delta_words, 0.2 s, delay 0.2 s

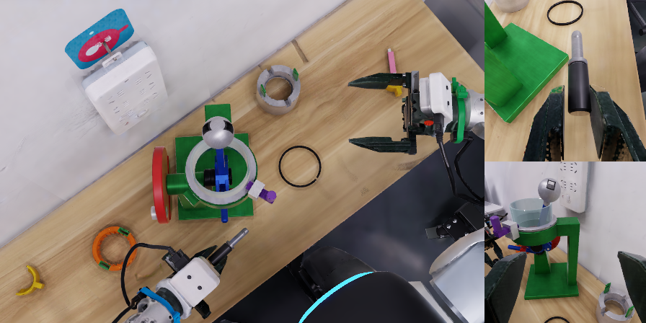R 154 803 237, -100 4 2, 2 1 100, 70. L -39 971 59, 60 51 62, 66 12 -74, 16. Camera 1050, 0 98 21, 100 0 0

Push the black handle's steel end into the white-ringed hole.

R right 0 open 1 L left 73 up 69 away 6 tipaway 12 cw 1 tipleft 9 close 15
